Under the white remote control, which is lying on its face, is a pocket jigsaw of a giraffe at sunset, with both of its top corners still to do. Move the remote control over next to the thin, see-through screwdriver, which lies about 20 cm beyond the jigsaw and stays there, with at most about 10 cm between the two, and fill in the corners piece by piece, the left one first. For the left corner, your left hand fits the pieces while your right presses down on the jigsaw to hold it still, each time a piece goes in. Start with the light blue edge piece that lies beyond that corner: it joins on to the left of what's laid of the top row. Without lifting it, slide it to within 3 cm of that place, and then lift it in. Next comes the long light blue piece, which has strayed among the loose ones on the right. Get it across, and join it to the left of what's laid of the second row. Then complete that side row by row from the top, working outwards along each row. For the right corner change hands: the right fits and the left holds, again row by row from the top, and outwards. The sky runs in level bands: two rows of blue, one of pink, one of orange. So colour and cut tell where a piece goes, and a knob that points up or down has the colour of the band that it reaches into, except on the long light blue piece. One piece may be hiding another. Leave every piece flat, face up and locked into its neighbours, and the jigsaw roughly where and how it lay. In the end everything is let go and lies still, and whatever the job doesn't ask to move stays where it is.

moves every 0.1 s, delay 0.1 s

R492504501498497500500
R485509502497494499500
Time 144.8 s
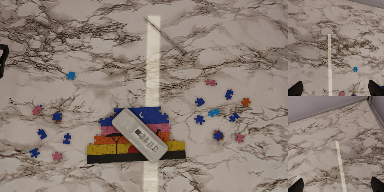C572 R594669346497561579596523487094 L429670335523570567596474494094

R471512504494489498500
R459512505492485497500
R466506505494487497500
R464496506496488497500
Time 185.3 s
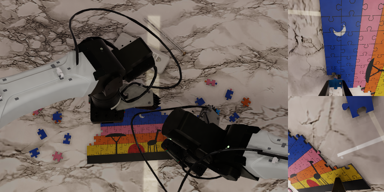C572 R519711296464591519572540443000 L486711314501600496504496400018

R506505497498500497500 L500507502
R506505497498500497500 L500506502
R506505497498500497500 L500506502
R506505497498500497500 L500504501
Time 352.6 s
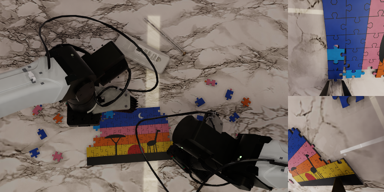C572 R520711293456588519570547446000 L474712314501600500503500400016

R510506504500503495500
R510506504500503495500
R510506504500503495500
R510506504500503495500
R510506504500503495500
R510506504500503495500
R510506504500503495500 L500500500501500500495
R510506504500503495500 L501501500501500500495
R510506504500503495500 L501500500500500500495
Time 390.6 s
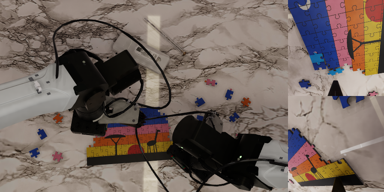C572 R520711293456588519570547446000 L478707308498600499489499401000

R510506504500503495500 L501487501502500497500
R510506504500503495500 L501490501
R510506504500503495500 L500496500
R510506504500503495500
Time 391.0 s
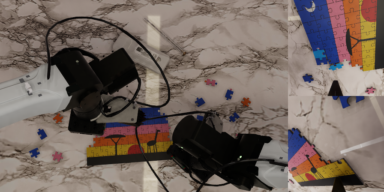C572 R520711293456588519570547446000 L478703308501600501489501401000

R510506504500503495500
R510506504500503495500
R510506504500503495500
R510506504500503495500 L499505501499494501521
R510506504500503495500 L499509501499489501521
R510506504500503495500 L499513502499484500536
R510506504500503495500 L499516503499482500521
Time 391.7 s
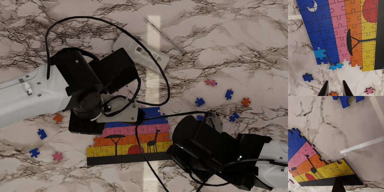C572 R520711293456588519570547446000 L478703308501600501494501400027

R510506504500503495500 L499516503499485501513
R510506504500503495500 L500515504499489500500
R510506504500503495500 L500517503499493501500
R510506504500503495500 L499519503499495501500
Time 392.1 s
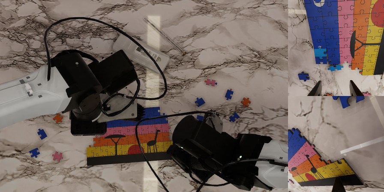C572 R520711293456588519570547446000 L478705308501600501504501400040

R510506504500503495500 L498519502499496501500
R510506504500503495500 L498520502499497502500
R510506504500503495500 L499517502499497502500
R510506504500503495500 L499515503499497502500
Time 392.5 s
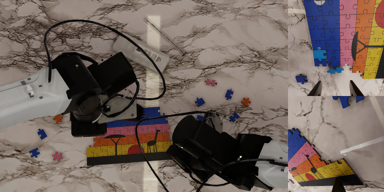C572 R520711293456588519570547446000 L478707308501600501505501400040

R510506504500503495500 L499514503499497502500
R510506504500503495500 L498513502499498502500
R510506504500503495500 L498513502499498502500
R510506504500503495500 L498513502499498502500
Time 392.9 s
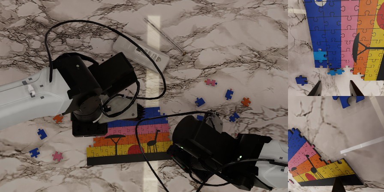C572 R520711293456588519570547446000 L478707308501600501505501400040

R510506504500503495500 L498512502499498502500
R510506504500503495500 L498508501
R510506504500503495500 L499502502
R510506504500503495500
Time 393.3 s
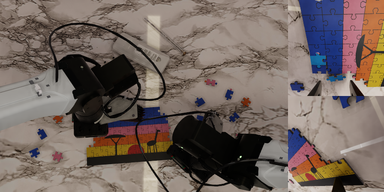C572 R520711293456588519570547446000 L478711308500600500507500400040

R510506504500503495500
R510506504500503495500
R510506504500503495500
R510506504500503495500
R510506504500503495500
R510506504500503495500
R510506504500503495500 L500500500
R510507504500503495500 L499502500
R510506504500503495500 L499504500
R510507504500503495500 L499505500
R510506504500503495500 L499505500
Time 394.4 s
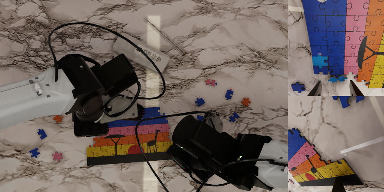C572 R520711293456588519570547446000 L478711309500600501507501400040

R510506504500503495500 L499505500
R510506504500503495500 L499505499
R510506504500503495500 L499505499
R510506504500503495500 L499505499
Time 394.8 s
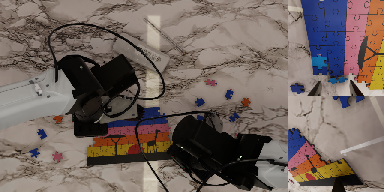C572 R520711293456588519570547446000 L478711309500600501507501400040

R510506504500503495500 L499504499
R510506504500503495500 L498504499
R510506504500503495500 L498504499
R510507504500503495500 L498504499
R510506504500503495500 L499503499
R510506504500503495500 L500502500
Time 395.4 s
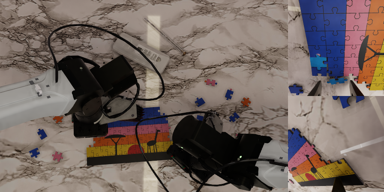C572 R520711293456588519570547446000 L477712308500600500507500400040

R510507504500503495500
R510507504500503495500
R510506504500503495500
R510506504500503495500
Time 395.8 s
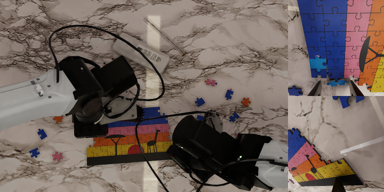C572 R520711293456588519570547446000 L478713309500600501507501400040

R510506504500503495500
R510506504500503495500
R510506504500503495500 L500499500500500500495
R510506504500503495500 L500499500500500500495
R510506504500503495500
R510506504500503495500
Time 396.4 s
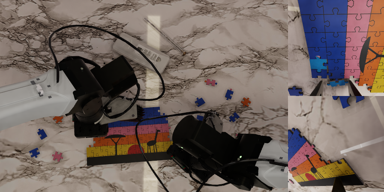C572 R520711293456588519570547446000 L478713309500600501507501400036

R510506504500503495500
R510506504500503495500
R510506504500503495500
R510506504500503495500
R510506504500503495500
R510506504500503495500
R510506504500503495500
R510506504500503495500 L500500500500500500495
R510506504500503495500 L500500500500500500495
R510506504500503495500
R510506504500503495500
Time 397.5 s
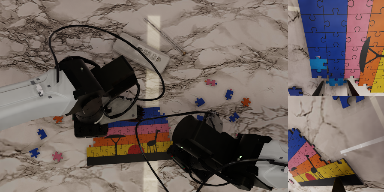C572 R520711293456588519570547446000 L478713309500600501507501400031

R510506504500503495500
R510506504500503495500
R510506504500503495500
R510506504500503495500
R510506504500503495500
R510506504500503495500
R510506504500503495500
R510506504500503495500
R510506504500503495500
R510506504500503495500
R510506504500503495500
R510506504500503495500
R510506504500503495500
R510506504500503495500
R510506504500503495500
R510506504500503495500 L500499500500500500506
R510506504500503495500 L500499500500500500506
R510506504500503495500 L500498500500500500505
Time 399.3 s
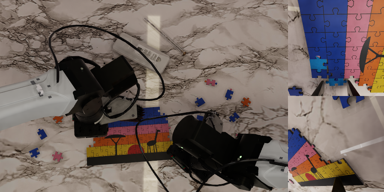C572 R520711293456588519570547446000 L478713309500600501507501400036

R510506504500503495500 L500496500
R510506504500503495500 L500491500
R510506504500503495500 L500485500
R510506504500503495500 L504484511500500499495
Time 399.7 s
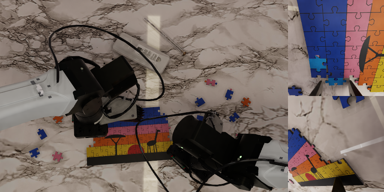C572 R520711293456588520570547446000 L477713308499600500507500400037

R510506504500503495500 L509483520501500498495
R510506504500503495500 L510485521501500498495
R510506504500503495500 L508493519500501500495
R510506504500503495500 L504498513499502502495
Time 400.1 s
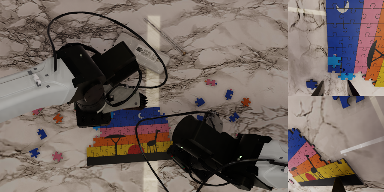C572 R520711293456588520570547446000 L480708314502600502509501400030

R510506504500503495500 L505498513499503502495
R510506504500503495500 L504496513500502501495
R510506504500503495500 L504495510500502500495
R510506504500503495500 L502499506500502500495
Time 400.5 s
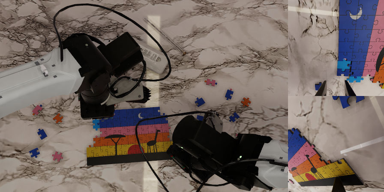C572 R520711293456588520570547446000 L481708318501600501509501400023

R510506504500503495500 L502504503499502500495
R510506504500503495500 L502506502499502500495
R510506504500503495500 L502507502500502500495
R510506504500503495500 L502506502500501500495
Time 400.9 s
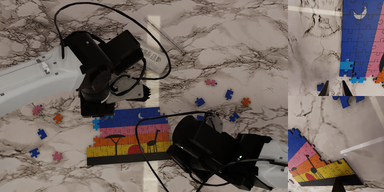C572 R520711293456588520570547446000 L481709318500600500508500400017

R510506504500503495500 L503504502501501499495
R510506504500503495500 L503504502501501499495
R510506504500503495500 L503504502501501499495
R510506504500503495500 L502504501501501499495
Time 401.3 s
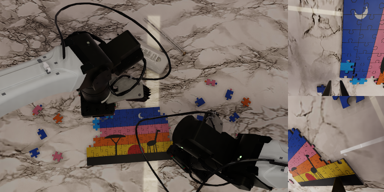C572 R520711293456588520570547446000 L481709319500600500508500400009

R510506504500503495500 L502504501
R510506504500503495500 L501504500
R510506504500503495500 L500504499
R510506504500503495500 L499503499
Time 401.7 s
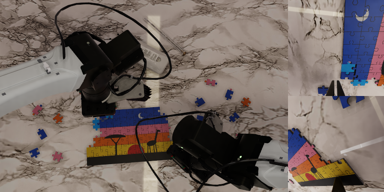C572 R520711293456588520570547446000 L481710319501600501508501400004

R510506504500503495500 L499502499
R510506504500503495500
R510506504500503495500
R510506504500503495500
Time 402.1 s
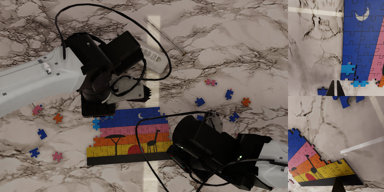C572 R520711293456588520570547446000 L481710319500600501507501400004

R510506504500503495500
R510506504500503495500
R510506504500503495500 L500502500
R510506504500503495500 L500503500
R510506504500503495500 L500505500
R510506504500503495500 L501505500
R510506504500503495500 L501504501
R510506504500503495500 L501503501
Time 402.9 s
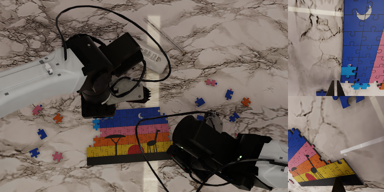C572 R520711293456588520570547446000 L481712319500600500507500400004

R510506504500503495500 L501502501
R510506504500503495500 L501502500
R510506504500503495500
R510506504500503495500
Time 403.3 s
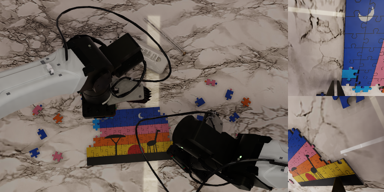C572 R520711293456588520570547446000 L481712319501600501507501400004

R510506504500503495500
R510506504500503495500
R510506504500503495500
R510506504500503495500
R510506504500503495500
R510506504500503495500
R510506504500503495500
R510506504500503495500
R510506504500503495500
R510506504500503495500
R510506504500503495500
R510506504500503495500 L500500500500500500506
R510507504500503495500 L500500500500500500506
R510506504500503495500
R510506504500503495500
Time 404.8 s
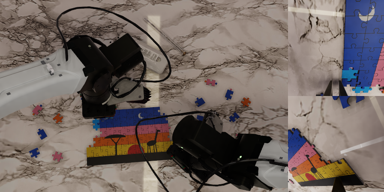C572 R520711293456588520570547446000 L481713319501600501507501400009

R510506504500503495500
R510506504500503495500
R510506504500503495500 L500500500500500500505
R510506504500503495500 L500500500500500500505
R510506504500503495500
R510506504500503495500
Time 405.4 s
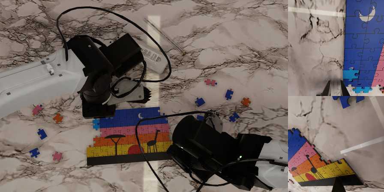C572 R520711293456588520570547446000 L481713319501600501507501400013

R510506504500503495500
R510506504500503495500
R510507504500503495500
R510506504500503495500
R510506504500503495500
R510506504500503495500
R510506504500503495500
R510506504500503495500
R510506504500503495500
R510506504500503495500
R510506504500503495500
R510506504500503495500
R510506504500503495500
R510506504500503495500
R510506504500503495500
R510506504500503495500 L500499500500500500495
R510506504500503495500 L500499500500500500495
R510506504500503495500 L500498500
R510506504500503495500 L500497500
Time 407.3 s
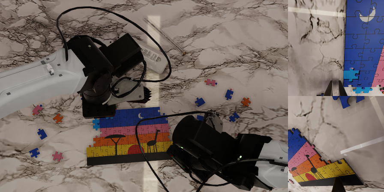C572 R520711293456588520570547446000 L481713319501600501507501400008

R510506504500503495500 L500492500
R510506504500503495500 L500487500
R510506504500503495500 L500477500
R510506504500503495500 L501466500
R510506504500503495500 L497461501500500499508
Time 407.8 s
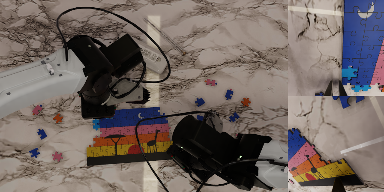C572 R520711293456588520570547446000 L480712318499600499507500400008

R510506504500503495500 L493459502501501498508
R510507504500503495500 L484466502500502498513
R510506504500503495500 L478470506500502497507
R510506504500503495500 L479482511500502497511
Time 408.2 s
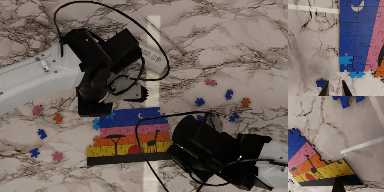C572 R520711293456588520570547446000 L478706319499600499507499400022

R510506504500503495500 L482494510499502498507
R510506504500503495500 L488501508498503498505
R510506504500503495500 L495500505499503497500
R510506504500503495500 L498502505499503497500
